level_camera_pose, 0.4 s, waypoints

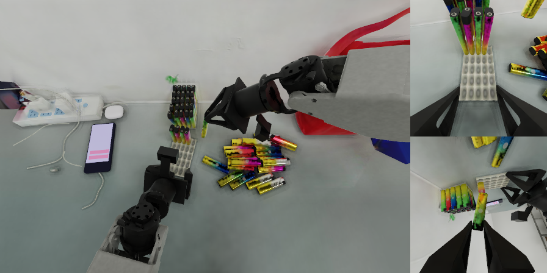R 11 382 237, -70 70 15, -32 -13 -94, 23. L -86 518 143, 15 70 70, 98 1 -22, 69. Camera 532, -1 90 43, 100 1 0
R503595309430570515468487406023 L479630286515570570598501478069

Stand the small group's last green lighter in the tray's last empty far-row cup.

R497605307431571509477490403012 L479630285515571569598501478065
